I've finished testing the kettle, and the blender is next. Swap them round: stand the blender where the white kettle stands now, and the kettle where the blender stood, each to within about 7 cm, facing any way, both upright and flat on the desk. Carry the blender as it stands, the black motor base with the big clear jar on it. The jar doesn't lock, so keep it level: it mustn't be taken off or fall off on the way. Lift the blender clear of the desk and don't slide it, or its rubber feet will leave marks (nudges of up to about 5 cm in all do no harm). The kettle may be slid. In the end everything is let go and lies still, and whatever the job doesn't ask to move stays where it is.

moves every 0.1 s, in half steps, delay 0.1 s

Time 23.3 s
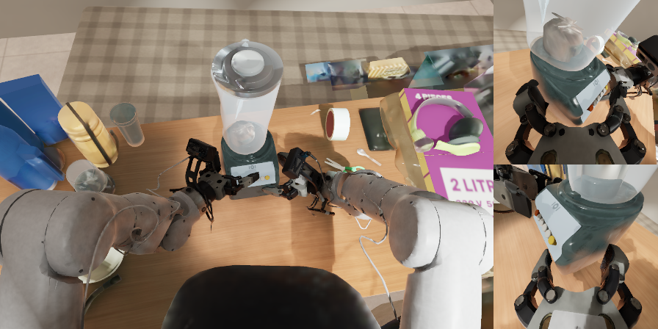C563 R517700346414535537540500592097e568611281 L501688349565522572574461445120e440601278

R478482499502496504490 L530474494505506492500
R478482499502496504490 L530474494505506492500
R478484499502494504490 L530476494502508494500
R478484497502494504490 L530478494502508494500
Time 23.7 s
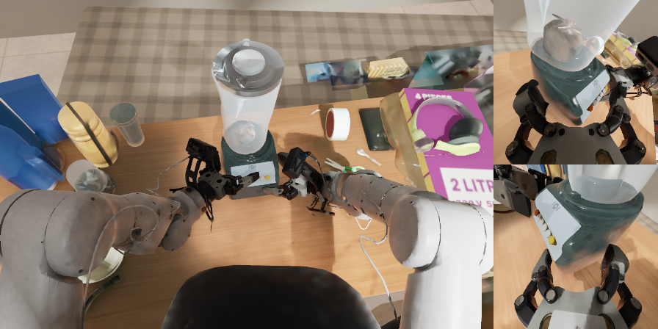C563 R517700346414535537540500592096e568611281 L501688349565522572574461445120e440601278

R478484499504496504490 L530476494502506494500
R478484497504496504490 L530476494505506492500
R478482497502496504504 L530476494505508492500
R474480498502496506500 L528480494502508494500
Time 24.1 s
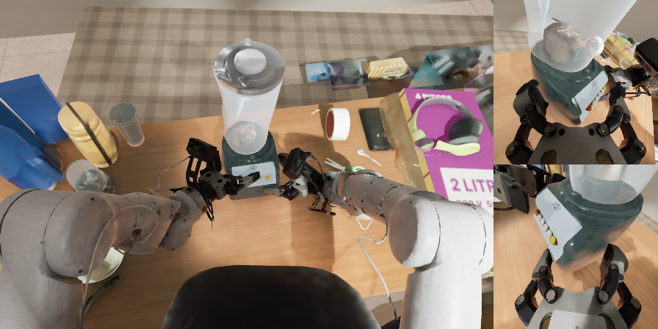C563 R518700346414536537540500592094e569611281 L501688349565522572574461445119e440600278

R474480498502496506500 L528482494502506494500
R474480498504494506500 L528482494502506494500
R474480498504494506500 L528482494502506494500
R474482498502496506500 L528482494502506494500
R474482496502496506500 L528482494502508494500
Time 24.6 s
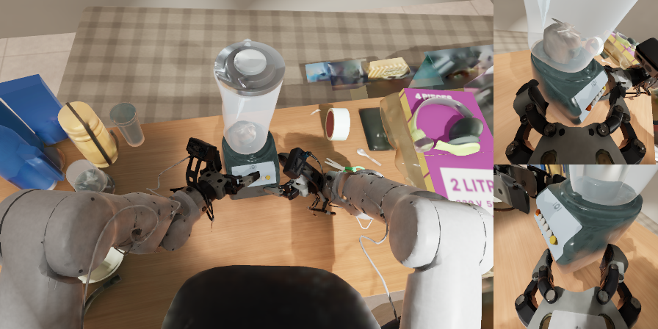C563 R518700346414536537540500592094e569611281 L501688349565521573574460445119e440601278

R474482496502496506500 L529482492502508494500
R474482496502496506500 L529482492502508496500
R474482496502496506500 L529482492502508496500
R476486496502494504500 L529484492502508496500
R476488494502494504500 L529488490500506496500
R476494492500494504500 L527492488500506496500
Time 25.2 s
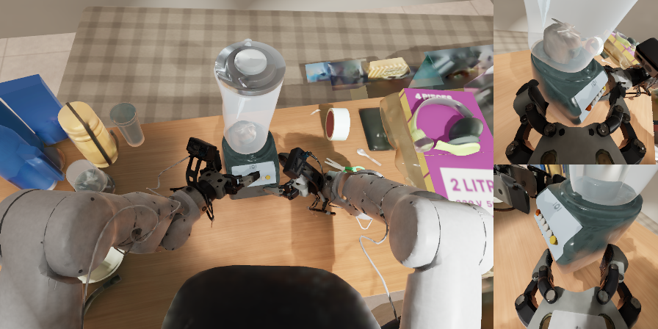C563 R518700347414535537540500592094e569611281 L501688350566522572574461445119e440601278

R477498490500496504500 L527496486500508496500
R479500491 L527500486500508496500
R479500491 L527500486500506496500
R483500491500496504508 L523500487500506496514
